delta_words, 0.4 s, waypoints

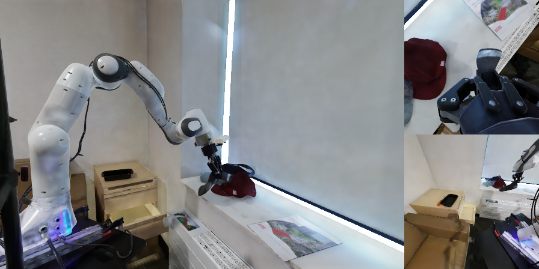R 97 321 956, 41 90 -13, -35 2 -94, 28. Camera 540, 0 13 99, 100 -2 0

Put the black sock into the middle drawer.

R left 59 up 8 away 8 tipaway 1 cw 8 tipleft 2 close 27
